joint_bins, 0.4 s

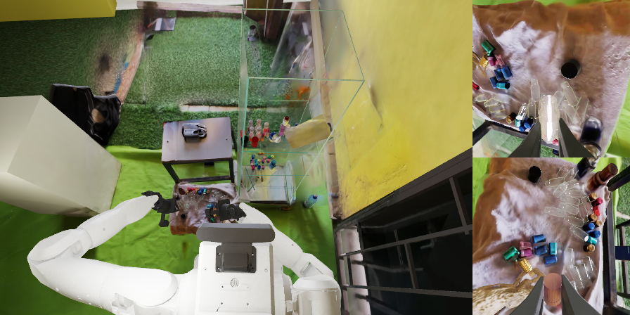R joints -5 -21 49 106 39 -27 51, 378 120 151, 21 59 -78, 93 12 34, 14. L joints 44 75 -88 -103 -64 -38 15, 378 329 128, 0 -39 -92, -1 92 -39, 15. Camera 56 -8 1524, 41 2 -91, 2 -100 -1

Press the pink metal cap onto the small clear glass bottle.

162 124 92 143 90 147 100 0 127 117 120 113 83 140 153 0
